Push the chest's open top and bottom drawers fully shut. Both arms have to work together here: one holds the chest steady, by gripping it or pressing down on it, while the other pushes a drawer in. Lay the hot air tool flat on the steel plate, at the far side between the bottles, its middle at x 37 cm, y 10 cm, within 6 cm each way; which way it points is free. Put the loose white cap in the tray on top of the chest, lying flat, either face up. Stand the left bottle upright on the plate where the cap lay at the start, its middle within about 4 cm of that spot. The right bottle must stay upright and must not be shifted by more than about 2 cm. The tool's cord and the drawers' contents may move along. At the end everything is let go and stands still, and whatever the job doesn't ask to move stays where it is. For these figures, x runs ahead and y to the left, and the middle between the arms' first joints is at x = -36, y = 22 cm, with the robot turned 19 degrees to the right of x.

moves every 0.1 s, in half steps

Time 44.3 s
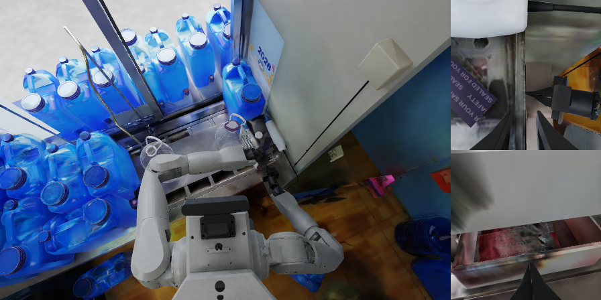C570 R565873355479534592597499522000e612790224 L559820353552582523540500408025e425758317

L500502504
L498502506
L498502504
L498502504
R510494473 L498488506496490498505
R521490445 L498474506494480494505
R521498445 L500478502494486494500
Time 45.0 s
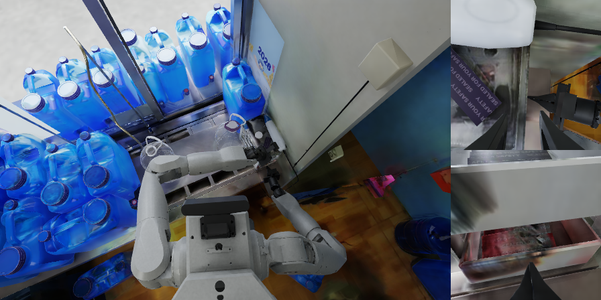C570 R567870352479532592597499523000e614788222 L560815354554580525546497411030e425759316

R524506435498500500500 L496494496492486497507
R526496434 L496492500490480497507e500506496
R527492418 L500482502490476493505e500506496
R526502436 L502486500494486494500
R526502438500500500500e517472459 L508488506496484494506
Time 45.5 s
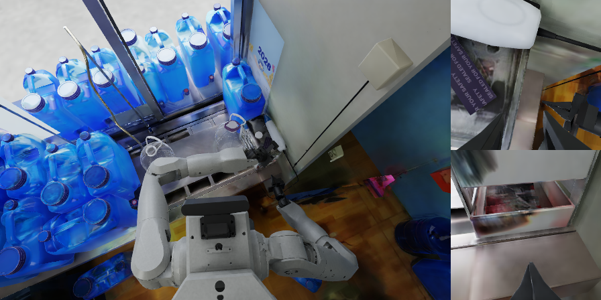C570 R573869337479533592597499523000e621780213 L560812353553580528558490419038e425762314

R524492435e517470455 L510496507492480496505
R525490419 L514498499490478493500e516512495
R519504429 L515504491492486496500e512498503
R520504431498498500500 L512500497494484496505
R524492433 L512494507494480494505
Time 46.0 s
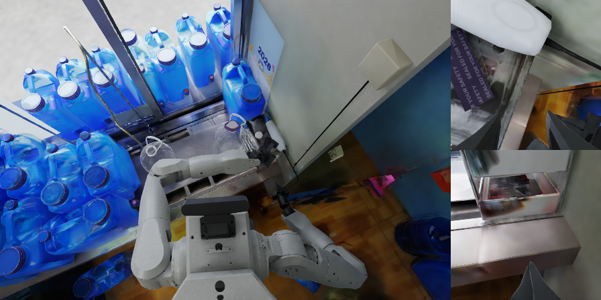C570 R578867324478530593597500523000e625773206 L562811353551580532570483430044e428765313

R529486426 L518490505493476492500
R524498437498500500500 L514502497492484496500
R520500435e510470465 L517506491492486496505e516508497
R522492431502500502500e510466463 L516502497492480494505e518506497
R527490420 L516496503492476494500
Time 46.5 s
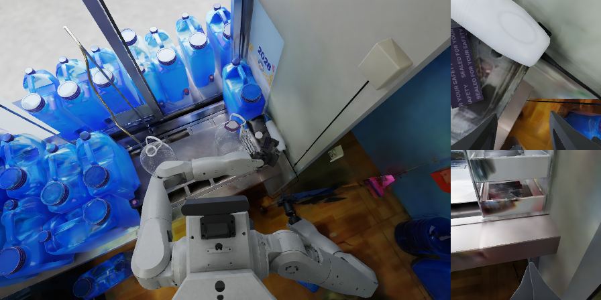C570 R585862312479526594598499522000e629765199 L566809352550579536579475444049e432768311

R516504431 L514496503494484494500
R518502437 L518498501490480493505
R518490443502500500500 L518502499487470491505e526506496
R517490459 L516502497490478493500e520494505
R508502470 L520498495492480494505
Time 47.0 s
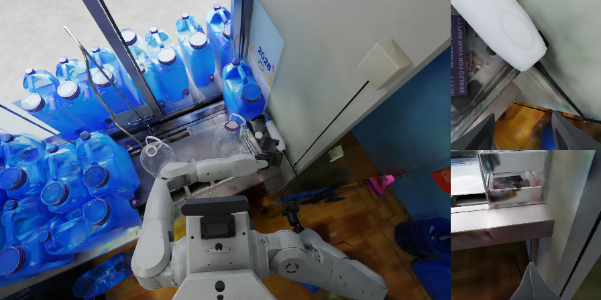C570 R588861300478527594597499523000e632758195 L570808351548579538586466462054e437769311

R501502488 L519488509493470492505
R502502494 L526488506487462487505e530450536
R502502494 L528496498487464489500e531430546
R500502494 L523492511489462491500e535430544
R500502494 L524478528493462490500
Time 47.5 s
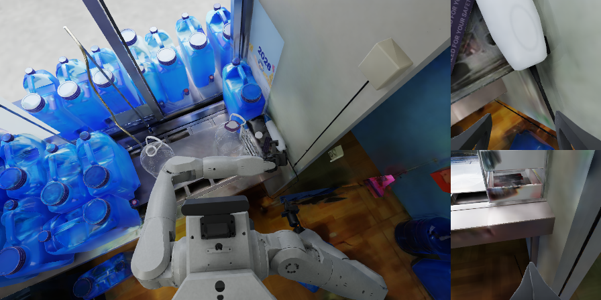C570 R588862299478527594597499523000e633757195 L575807350543579543589455495059e443761316

R500502494e507494510 L523490521491464489500
R500500496e509492511 L517510509489466491500
L510514503492478496500
R502500496 L508510504494482496500
R502502494 L507508508492476494500
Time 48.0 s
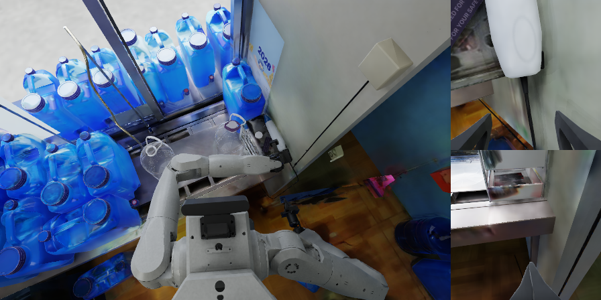C570 R588862299478528594597499523000e633757196 L578807352539579547585449515059e449757318

R502502494 L509510511490474493500
R500500496 L512510505492478496500
L512510505492480496500
R500500496 L508506506496488496500
R502502496 L502508504
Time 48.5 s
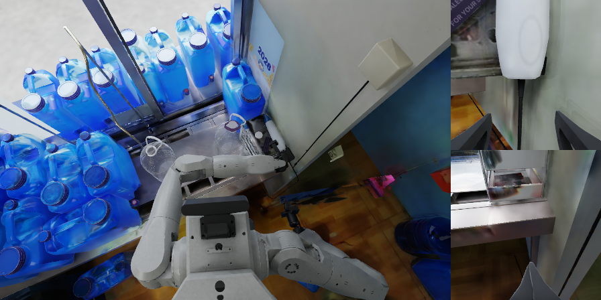C570 R588862299478528594597499523000e633757196 L581808353535580549578447532059e454758317

R502502494 L498506504
R502502496 L496504506
R500500496 L496504506
R500500496 L498502506
R500500496 L498502506
R502502496 L498504506
R502502494 L498504506
R502502496 L498502504
R500500496 L498502504
R502500496 L498502504
R502502494 L498502504
R500502496 L498502504
R500502496 L498502504
R500502496
R500500496
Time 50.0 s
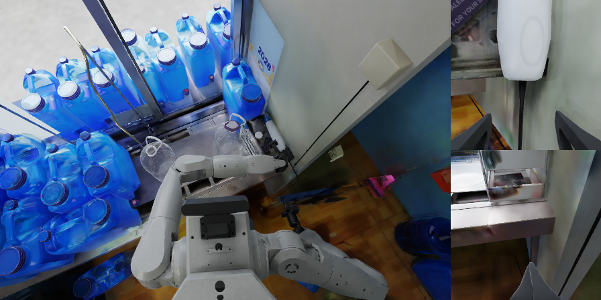C570 R588862299478527594597499523000e634757197 L581808353534580549578447533059e454759316

R500500496
R500502494
R502502494 L500528506
R502502496 L501552512
L499570508e511570453
L500572498e512582441
L489556481e493576445
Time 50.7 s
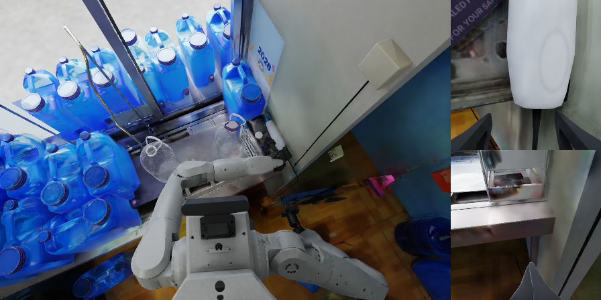C570 R588862299478527594597499523000e634757197 L580818357534579550577446534059e454767311

L472546470
L454524473
L441506480e444508500
L460472493e462464534
L486440501
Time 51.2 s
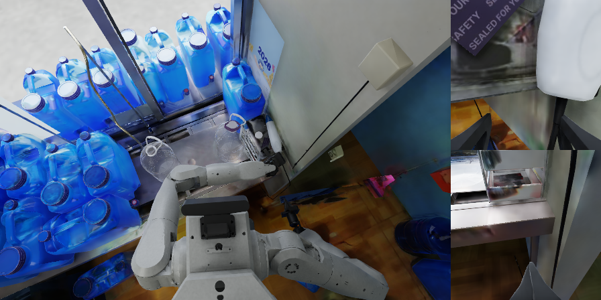C570 R588862299478527594597499523000e634757197 L572821351534581547577447535059e446771309

L501418540501506508500
L507410575507512510500e512400563
L504434590509514511500
L494464588509512513500
L491486572505512512500
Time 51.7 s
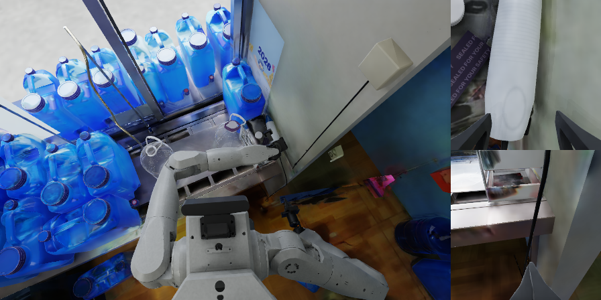C570 R588862299478528594597499523000e634757197 L571806368532581549584452526059e448754320

L488500563503510512500
L494492556501508508500
L497492548502508506500e512506497
L499488542504506504500e510510495
L500496526
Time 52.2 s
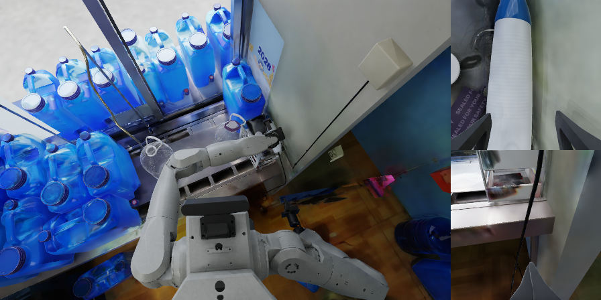C570 R588862299478528594597499523000e634757197 L569804382529582549588457520059e450752321

L499510510
L499510508
L499504514e505520488
L499502514e507524486
L499506508
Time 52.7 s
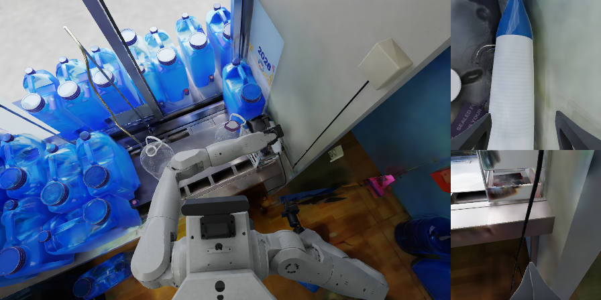C570 R588862299478528594597499523000e634757197 L568805386529582549588457520059e451755319

L500512502
L499506508
L502502506e506514492
Le506514492
L506502494
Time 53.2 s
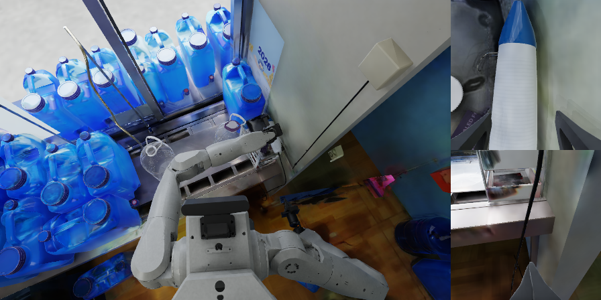C570 R588862299478528594597499523000e634757197 L567806388529582549588457520059e452756318

L507506490
L504500494
L504500496
hold
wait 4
L505516490
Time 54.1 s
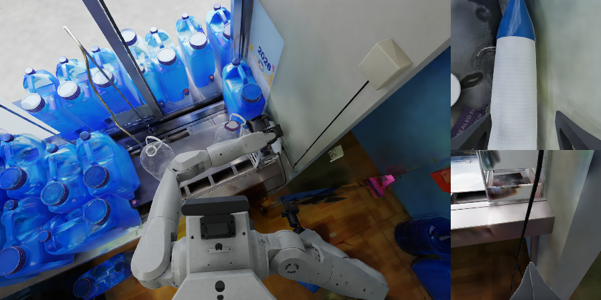C570 R588862299478528594597499523000e634757197 L568806387529583548588457520059e453757318

L509534483500502500500
L509544483
L507548484e516546469
L504544494e516548467
L504550492
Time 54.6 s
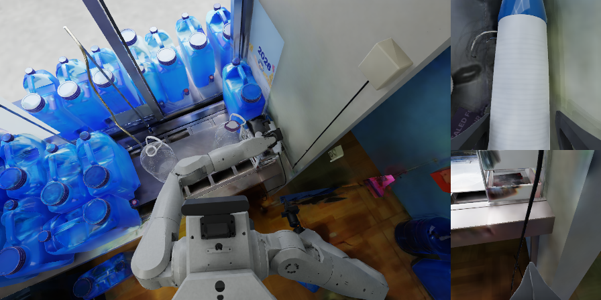C570 R588862299478528594597499523000e634757197 L569815385529582549588457519059e455763314

L501538490498502502460
L500514496498500500460
L496514494496500500460
L496514494498500500460
L496514494498500500460
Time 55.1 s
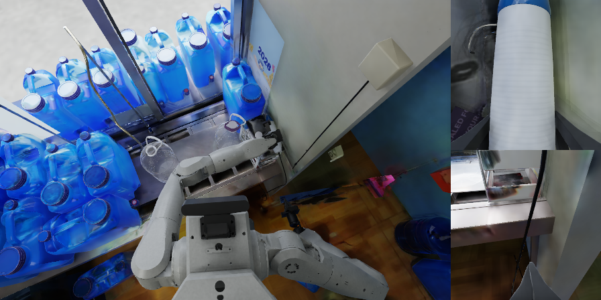C570 R588862299478528594597499523000e634757197 L570816385530582549588457518054e455764313

L491492487
L485468483
L475450476503492490460
L473440478509484481460
L473438482514480475460
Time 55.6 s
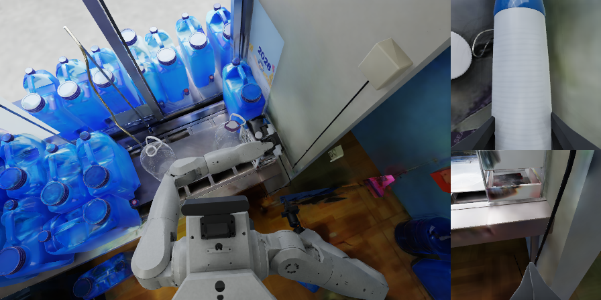C570 R588862299478528594597499523000e634757197 L566810378532580552584451524046e448765313

L477436489514480473460
L486454497511488483460
L498476500506498492490
L504486504
L506482506
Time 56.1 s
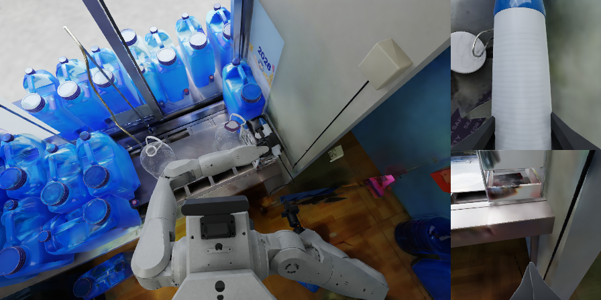C570 R588862299478528594597499523000e634757197 L563806377534575557578444527045e441768312

L506482506
L506482506
L504484506
L502488504
L500492502
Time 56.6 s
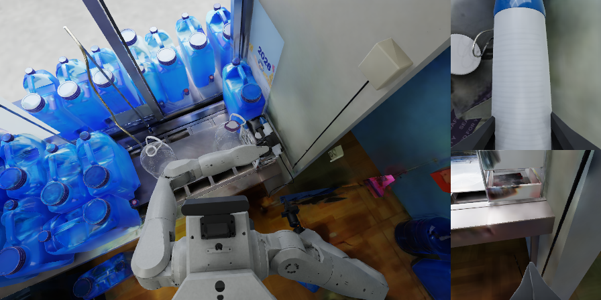C570 R588862299478528594597499523000e634757197 L564804377535574558578443526045e441768312

L500496502
hold
L498498504
hold
L498498504
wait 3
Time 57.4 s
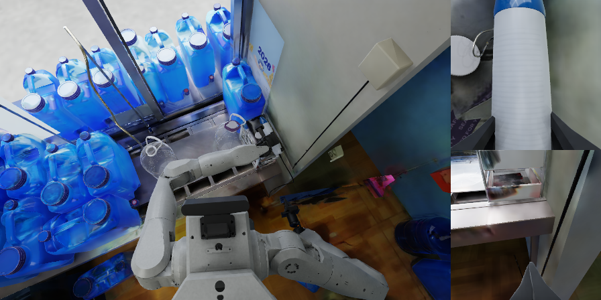C570 R588862299478528594597499523000e634757197 L563803377535573558577442526045e441768312

hold
hold
L490492493508496495490
L481482489517492491490
L467480476525490488490
L456486469529488488490
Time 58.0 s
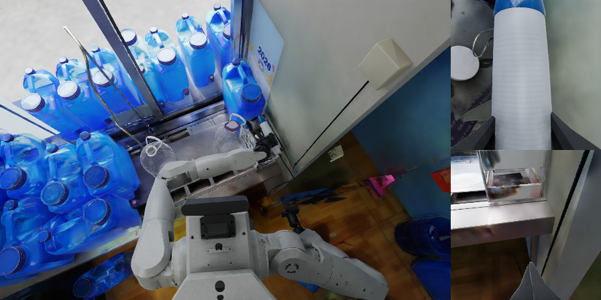C570 R588862299478528594597499523000e634757197 L560798376536561571571433521045e435769311

L449488459533490490490e434502494
L445494452532490494490e436500492
L443490452534494500490
L445488452536496502490
L461502457524498504490e462538460
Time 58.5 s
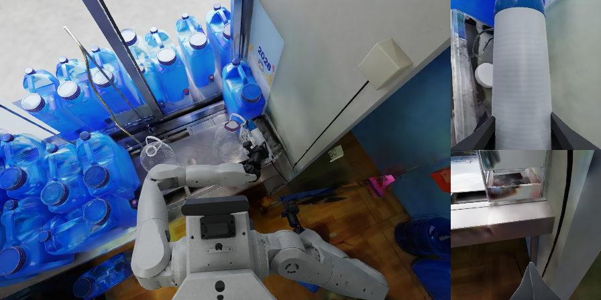C570 R588862299478528594597499523000e634757197 L547795365532537587569428505045e421771307

L461506457522498503490e464562440
L453502455528496502490e468626366
L456524439520498505490
L440538436517498509490e461608357
L426528431526496508490e447592358
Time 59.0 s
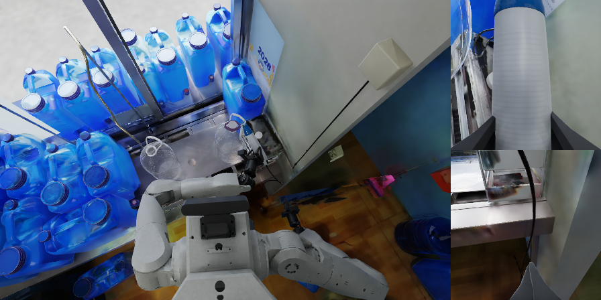C570 R588862299478528594597499523000e634757197 L540795358531522592570429494045e415787289

L416524429530498508490e435574360
L427524443522498507490e448560378
L425536447515498509490e443548384
L425538449511498509490e443536390
L427536451509500509490
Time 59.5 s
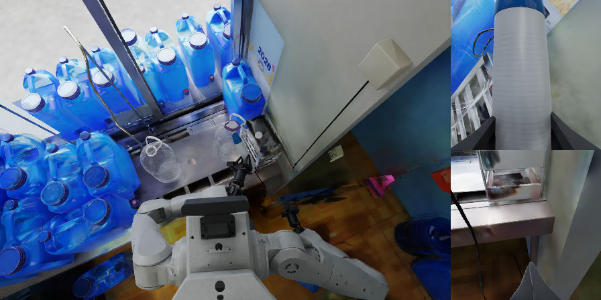C570 R588862299478528594597499523000e634757197 L523798348529508595574435483045e404797267

L450530465504500506490
L451526479500496504490e475518424
L445518486502492504490e484524407
L434528474500492504490e477522394
L448546463494494506490e480516409
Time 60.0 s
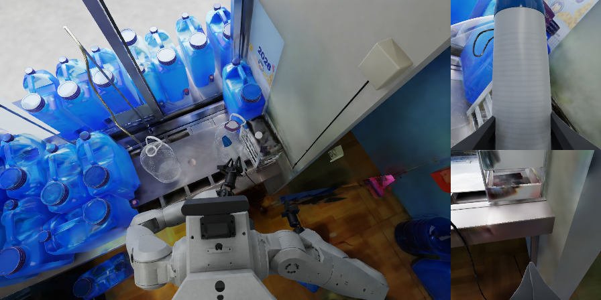C570 R588862299478528594597499523000e634757197 L510801346524506597577438485045e397799252

L444562470488490507490
L445552482488488505490
L438532496492484503490e501512428
L452520499494488502490e513518423
L452534491490486503490e519520417
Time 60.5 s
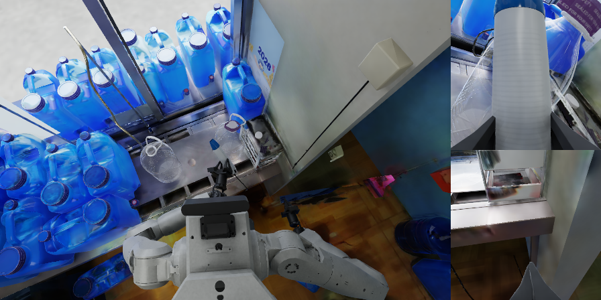C570 R588862299478528594597499523000e634757197 L495809347512513598581441498045e395801238

L457556479482486501490
L453560483480486503490
L464538494488490503490e522512441
L457524517492488503490e536516442
L457540517486486501490e545520447
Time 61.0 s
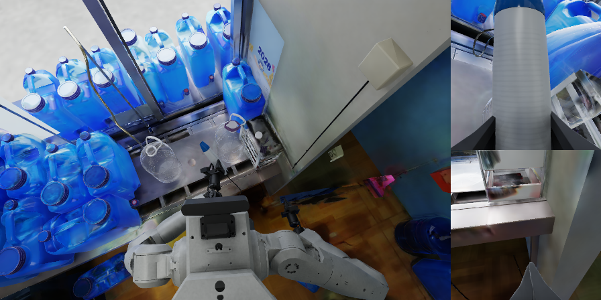C570 R588862299478528594597499523000e634757197 L482818348500524597581444514045e398803226

L465560508478486501490
L480544501484492501490
L475532522488492501490e544514477
L469530540486492503490e559520480
L467546540482488501490
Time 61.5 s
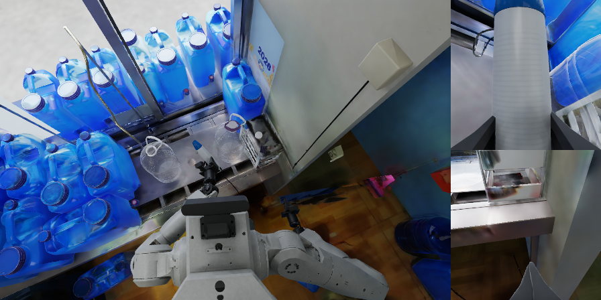C570 R588862299478528594597499523000e634757197 L472829355490538592580449530045e408807221

L495538518486494499490
L486534527486494501490e554514495
L473532544484492501490e570518500
L469538548482488501490
L492530528486494499490
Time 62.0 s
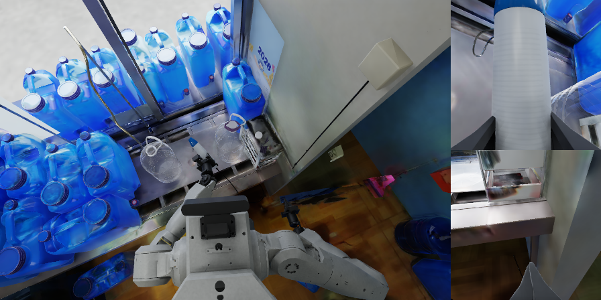C570 R588862299478528594597499523000e634757197 L465838364484550585578454542045e419810224

L492526536486496499490e557510516
L479532547484494501490e571510523
L475540555480490501490
L498528536486496499490
L499518544488498499490e558502536
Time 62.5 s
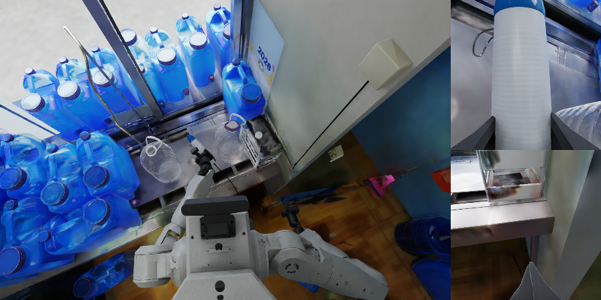C570 R588862299478528594597499523000e634757197 L460845374480560577577461550045e430811232

L487526553484498501490e569500544
L484536561478494499490
L507520545484498499490
L503510550488500499490e545492555
L490520558484500499490e550486565
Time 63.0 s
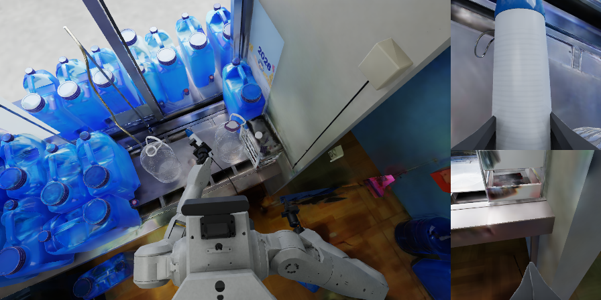C570 R588862299478528594597499523000e634757197 L455853386478571567576469557044e441810244

L490532565478498499490
L505518548484500499490
L501510552486502499490
L494520558482500499490
L486530565478498501490e528462598
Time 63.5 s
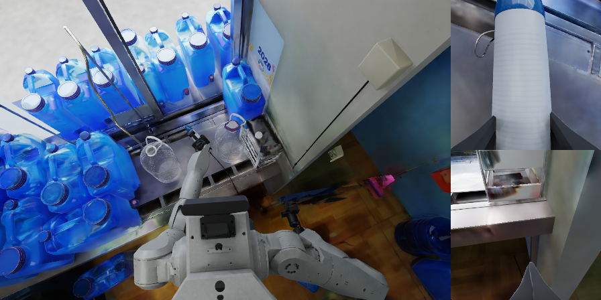C570 R588862299478528594597499523000e634757197 L452862398479582554575478562044e446805262

L491510550488498501490e526470570
L505508546490502497490
L512526539484504495490
L504534530482502497490
L498524524488500499490
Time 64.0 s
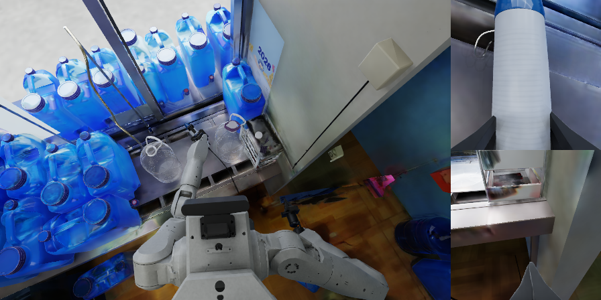C570 R588862299478528594597499523000e634757197 L450868408481588544575484565044e450797278

L503518520490500497490
L503520512490500497490
L505516510492500497490
L505510508
L504508506
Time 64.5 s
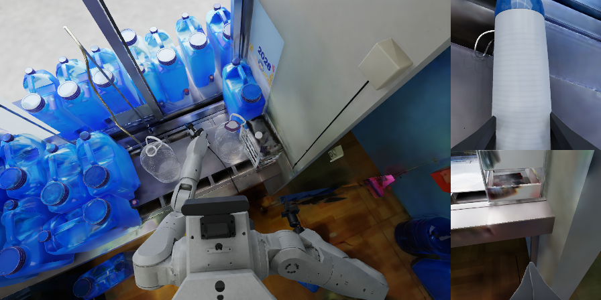C570 R588862299478528594597499523000e634757197 L449873410483591539574486566044e450793285

L504510504498500500490
L504512502
L504510502
L506504502
L504504500
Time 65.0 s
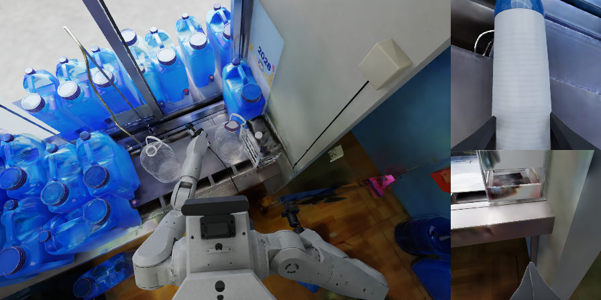C570 R588862299478528594597499523000e634757197 L449875411483591538574486566044e450791287

L502502498
L502502496
L504502496
L504502496
L502502496
L502502496
L504502496
L502502496
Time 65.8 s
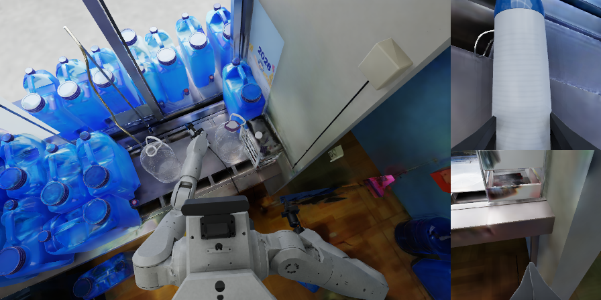C570 R588862299478528594597499523000e634757197 L449875411483591538574486566044e450791288

hold
hold
hold
L502502498498500500521
L500502500500500500521
L502500500500500500520
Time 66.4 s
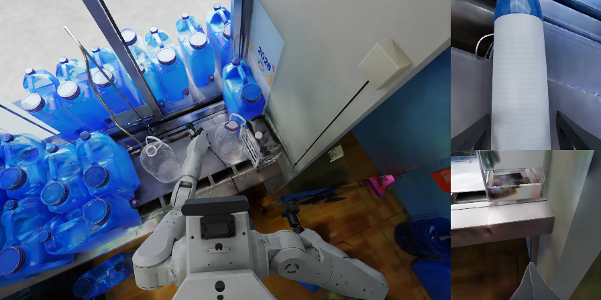C570 R588862299478528594597499523000e634757197 L449874412482590539574486566062e450791288

L502504496
L503508492
L503508492
L503508492
L507482482
L512456471
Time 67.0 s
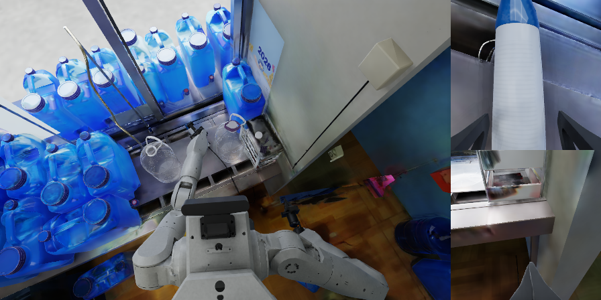C570 R588862299478528594597499523000e634757197 L449869412481590539574486566064e450793285

L519434453504508504500
L517434429507514510500
L512452413511520519500
L500470408512522525500
L490476411514522527500e475548382
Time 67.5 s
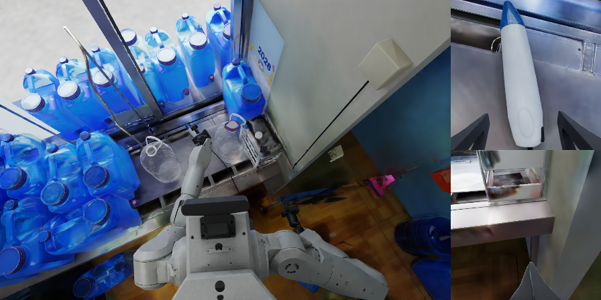C570 R588862299478528594597499523000e634757197 L454852399476582552584490554064e447804264

L485478415514522527500e477540386
L493476417515520523500
L505474420515524523500
L489468427513518517500
L474464434511514509500e486514411
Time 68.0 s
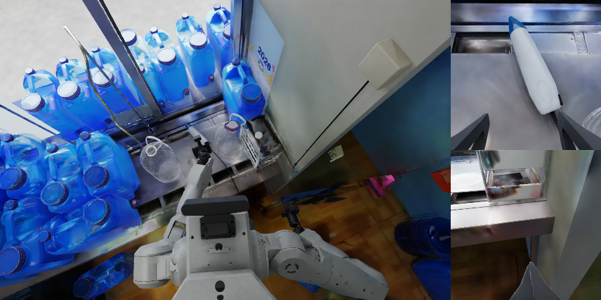C570 R588862299478528594597499523000e634757197 L454842381474568568593499537064e438811240

L468448428512516505500e488510399
L484436411514518505500
L502438398514524503505
L478440400514522507505
L462434405515520509500e419482393
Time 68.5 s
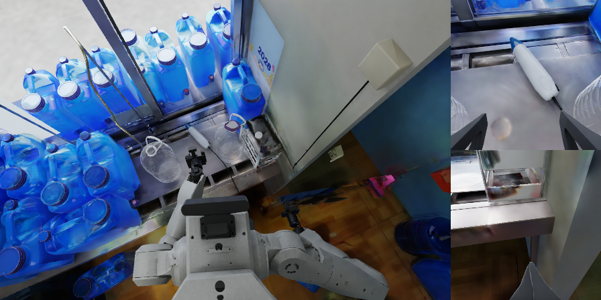C570 R588862299478528594597499523000e634757197 L451823362485556581598497520068e426810216

L470430408517520509500e418474397
L470430408518518507500
L472434408516522505500
L447436417514518507500
L433432426516516505500
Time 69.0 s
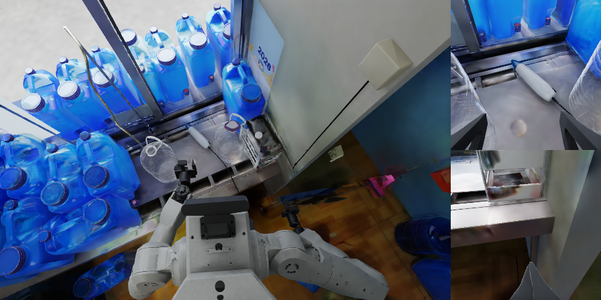C570 R588862299478528594597499523000e634757197 L441803343497541591600498504068e404801195

L426436437514514505500
L424448441510514505500
L450474463504508502500
L460486473502506502500e468460460
L459482477504506498500
